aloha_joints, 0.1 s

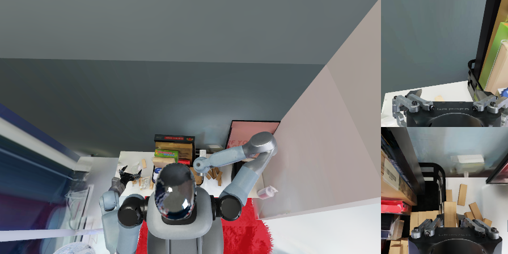R joints -138 -52 82 133 149 18 72, 332 -147 174, 33 -11 -94, -9 -99 9, 23. L joints 108 -79 -73 -136 -17 33 41, 300 334 225, 79 -21 -57, -26 -97 -1, 104. Camera -89 -50 1445, 50 0 -87, -2 -100 -1
[1.893, -1.371, -1.270, -2.366, -0.289, 0.575, 0.712, 1.00, -2.403, -0.906, 1.430, 2.323, 2.599, 0.306, 1.251, 0.22]

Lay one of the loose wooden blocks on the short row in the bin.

[1.893, -1.371, -1.270, -2.366, -0.289, 0.575, 0.712, 1.00, -2.407, -0.912, 1.434, 2.322, 2.601, 0.311, 1.254, 0.16]
